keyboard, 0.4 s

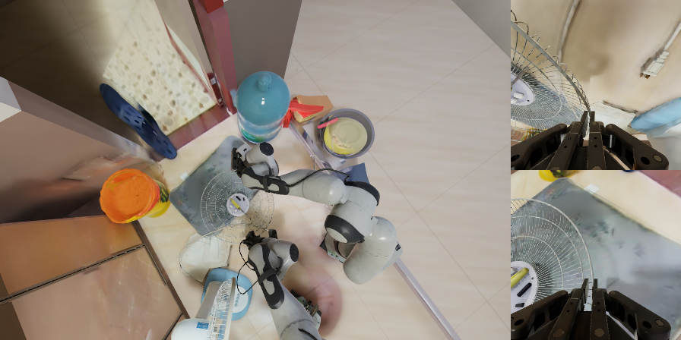R -108 1098 189, -46 88 -11, -1 12 99, 11. L -53 1091 -217, -61 79 -5, 19 9 -98, 7. Camera 1191, 0 99 17, 100 0 0

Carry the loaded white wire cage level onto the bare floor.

R> d52 s11 e3 x11 L> d31 f1 s12 e3 x7
